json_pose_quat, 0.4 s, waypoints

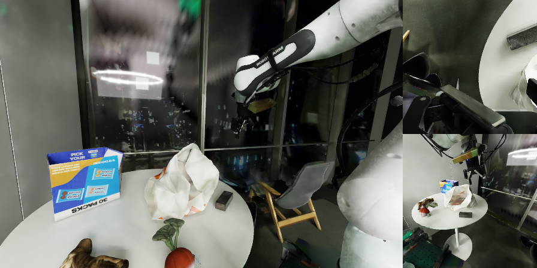R 464 -187 324, 15 -25 -96, 10 97 -24, 88. Camera 27 476 436, 74 -66 -14, -66 -75 4
{"arm": {"position": [0.464, -0.187, 0.324], "rotation": [0.081, 0.042, 0.988, -0.124], "gripper": 0.088}}

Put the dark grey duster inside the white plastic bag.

{"arm": {"position": [0.479, -0.189, 0.280], "rotation": [0.009, -0.163, 0.985, -0.052]}}
